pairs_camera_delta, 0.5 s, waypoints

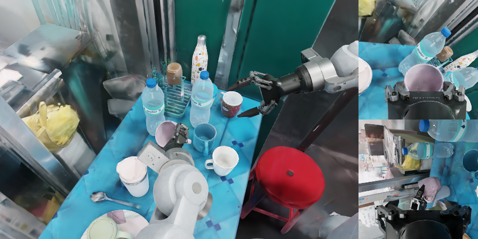R 144 -43 625, -90 31 30, 43 63 64, 101. L -31 45 697, -12 -29 95, 64 -75 -15, 80. Camera 780, 0 -63 -78

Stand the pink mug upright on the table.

R: position x=+28 y=-31 z=+13 rotation rx=+15.2 ry=+0.6 rz=-7.3 grip=+1 | L: position x=-18 y=+36 z=+66 rotation rx=-18.3 ry=-19.0 rz=+9.7 grip=-42
